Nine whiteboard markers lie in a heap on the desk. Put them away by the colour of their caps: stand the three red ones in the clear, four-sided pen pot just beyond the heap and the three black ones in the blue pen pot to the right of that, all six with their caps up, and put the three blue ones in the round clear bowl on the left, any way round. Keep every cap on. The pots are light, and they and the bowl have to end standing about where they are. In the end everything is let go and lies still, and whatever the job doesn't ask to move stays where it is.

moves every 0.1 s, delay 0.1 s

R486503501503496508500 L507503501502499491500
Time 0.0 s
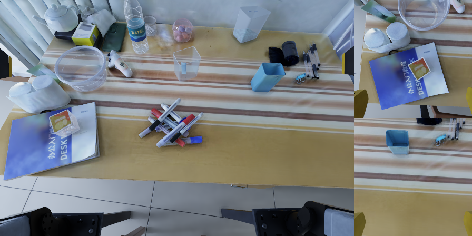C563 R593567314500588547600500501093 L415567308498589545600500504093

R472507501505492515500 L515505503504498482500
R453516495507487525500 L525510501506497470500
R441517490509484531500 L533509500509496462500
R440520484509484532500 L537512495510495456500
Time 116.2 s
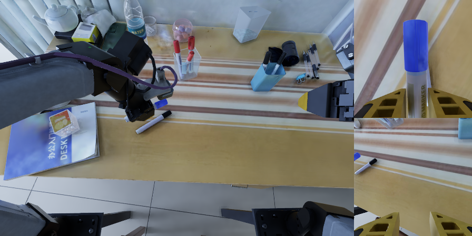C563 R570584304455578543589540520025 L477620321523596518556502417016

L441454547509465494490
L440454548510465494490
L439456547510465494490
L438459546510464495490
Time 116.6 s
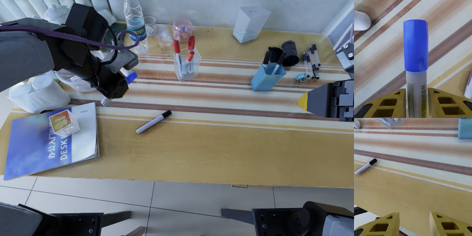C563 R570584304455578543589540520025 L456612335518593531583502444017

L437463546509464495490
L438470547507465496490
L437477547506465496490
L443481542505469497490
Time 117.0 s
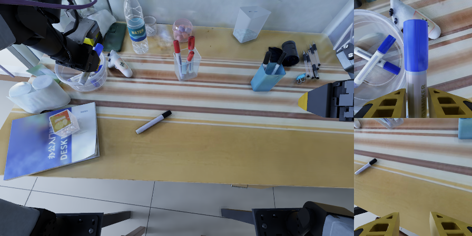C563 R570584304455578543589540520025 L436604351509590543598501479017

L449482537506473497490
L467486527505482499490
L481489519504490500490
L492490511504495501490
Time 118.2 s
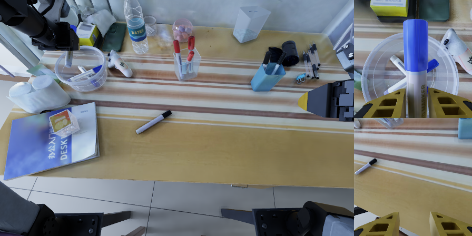C563 R570584304455578543589540520025 L423602362500587548600499501017

L498497500
L499498499
L500498499
hold
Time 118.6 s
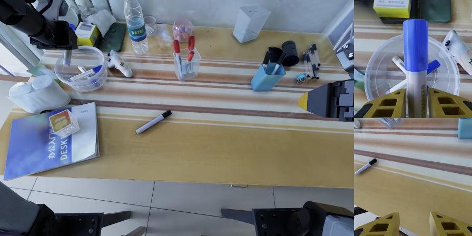C563 R570584304455578543589540520025 L422602362500587549600499502017

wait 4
L493503508503499500490
L486508515506498501490
L490524517507499501490
L498542517507500501490
L504557509503502500490
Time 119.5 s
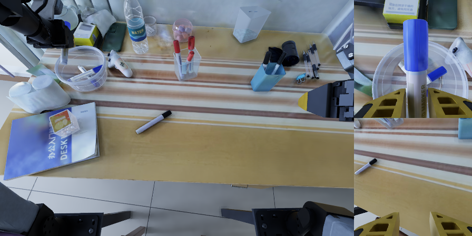C563 R570584304455578543589540520025 L419603364498585552600500505017

L506556506501502500490
L504547506501502500490
L505540504501502500490
L505534500499502500490
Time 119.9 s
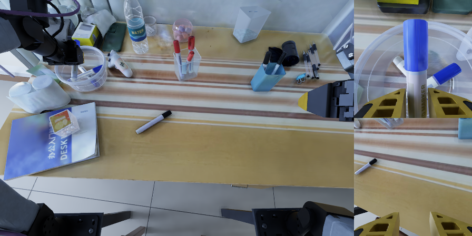C563 R570584304455578543589540520025 L419619363498586550600500505017

L506531497498502500490
L505525497
L505520498
L505516499
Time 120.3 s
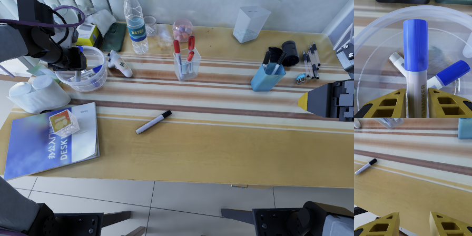C563 R570584304455578543589540520025 L419623362498587549600500505017

L505515500
L504516499
L504516499
L503514498
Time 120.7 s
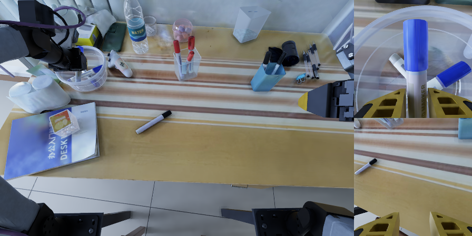C563 R570584304455578543589540520025 L419625362498587549600500505017

L503509499
L503502500
L503499501
L502499501
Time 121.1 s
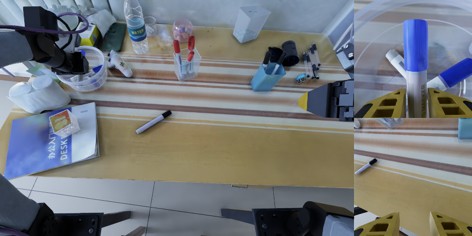C563 R570584304455578543589540520025 L419627362498587549600500505017

hold
hold
hold
L500500499499500500514
L500500499499500500510
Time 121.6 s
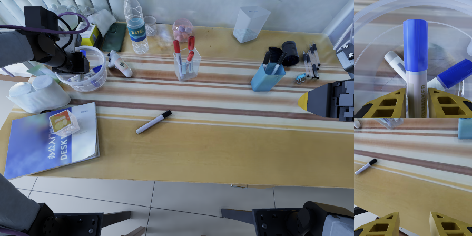C563 R570584304455578543589540520025 L419627362498587549600500504018

L500500499499500500508
hold
hold
hold
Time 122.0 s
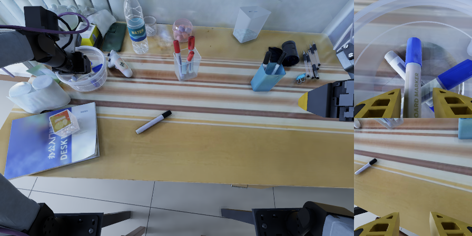C563 R570584304455578543589540520025 L419627362498587549600500504026

R497503505497508500509 L501491489496500499500
R494506511493516500509 L501483479493500497500
R485510516490522500505 L507461467493499491500
R480514520488527500500 L512437460496498485500
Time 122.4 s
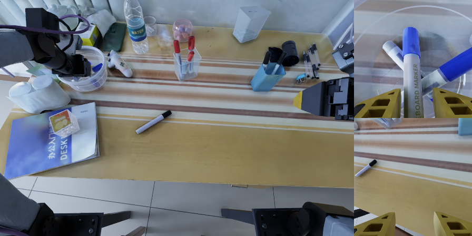C563 R568584305457580542590541513034 L420629358499590543600499504026

R471519522484531501500 L519417448501497474500
R465523523481533501500 L521410438504494466500
R458524523480533500500 L520424423502493462500
R454523522479532500500 L522444411497494461500
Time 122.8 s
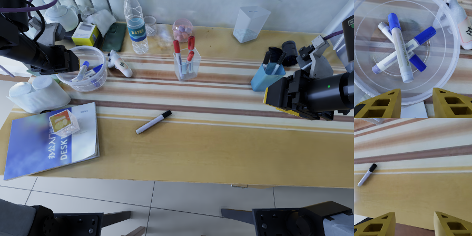C563 R552592308466589531590541483034 L424603342519586547597476506026

R451525520478532499500 L526459407494495461500
R449527518476532498500 L527462407495496462500
R448530514474531497500 L524466416497496466500
R449532508471531495500 L520469424499496471500
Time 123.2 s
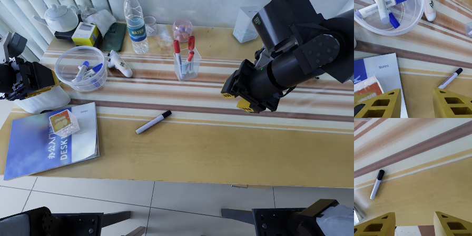C563 R531599315471594517582534453034 L427592315541578547584447514026

R452534503469530494500 L514479448501497480500
R453536499467529493500 L508488466502498489500
R455537498469527493500 L508493482502500493500
R456538497470525493500 L507495489502501495500
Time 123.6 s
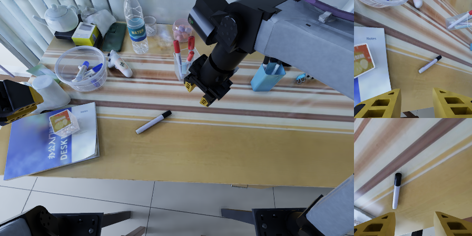C563 R511608322475597500567518428034 L427588304547573550576438518026

R460538498477517494500 L508495491502501495500
R464539500483511495500 L508495492502501495500
R481535496488505495500 L508495492502501495500
R494532493492501494500 L507494492502501496500
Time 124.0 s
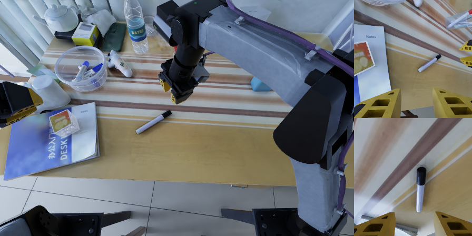C563 R497616327474596492557509419034 L427588304548572550576437518026

R504523490493500494500 L506495494502501497500
R505518490494500495500 L504496496
R505517490494500495500 L503499498
R505517490494500495500
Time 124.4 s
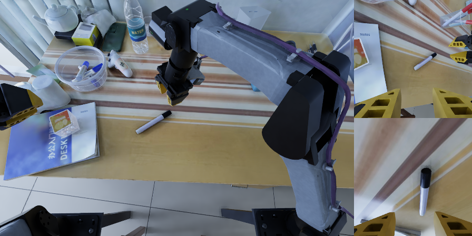C563 R496619327474596491557507418034 L429587302550570551574435516026

R505517490494500495500
R505517490494500495500
R505516491494500495500
R505513491495500496500
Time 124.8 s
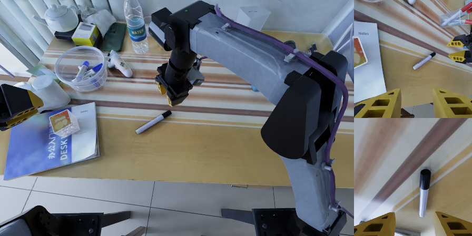C563 R496621327476596489557505418034 L429587302551570551574434516026

R505508492496500496500
R505503493497500497500
R503501495
R503501498
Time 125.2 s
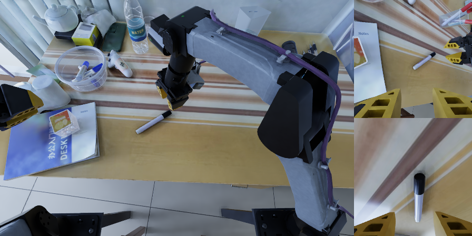C563 R497623325478597486557501418034 L429587302551570551574435516026

R502501499
hold
hold
hold
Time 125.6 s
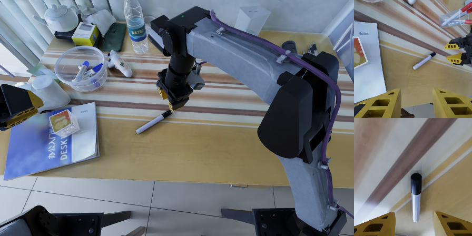C563 R497623324479597486557500418034 L429587302551570551574435516026

R494506501502499502500
R487511502503499503500
R483522501504499504500
R479528504506499506500
R483530503505499505500
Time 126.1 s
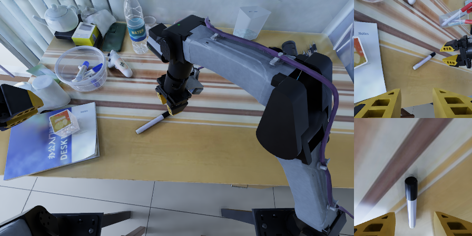C563 R496630321481597483558497419034 L429587302551570551574435516026

R485525505505500505500
R489517508504501504500
R494512508503501503500
R495507508503501503500
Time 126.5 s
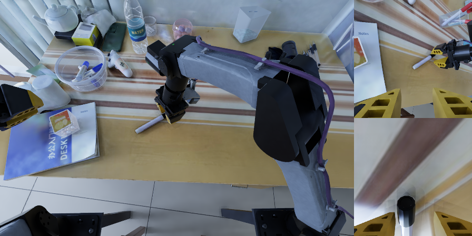C563 R495637319481597483558497419034 L429587302551570551574435516026

R495503508503501503500
R494500509503501503500
R494500509504501504500
R494499509504501504500
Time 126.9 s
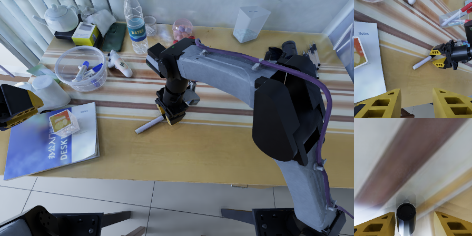C563 R496638319482597482558496419034 L429587302551570551574435516026

R494499509504501504500
R494498509504500503500
R495498508503500503500
R496498507503500503500
